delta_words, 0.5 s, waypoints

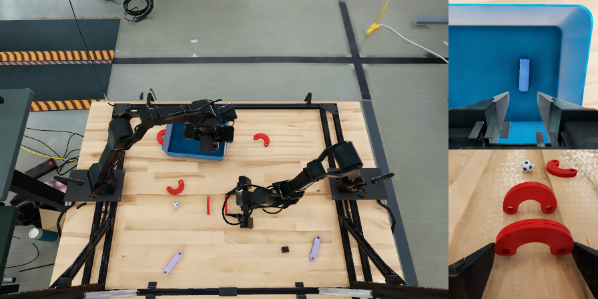R 23 1014 218, -86 50 0, 0 0 100, 71. L -49 977 476, 3 99 12, 100 -2 -9, 36. Camera 1036, 1 92 40, 100 -1 0

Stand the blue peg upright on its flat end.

R down 2 tipaway 0 close 41 L right 2 down 6 away 6 tipaway 1 cw 1 tipleft 1 close 1
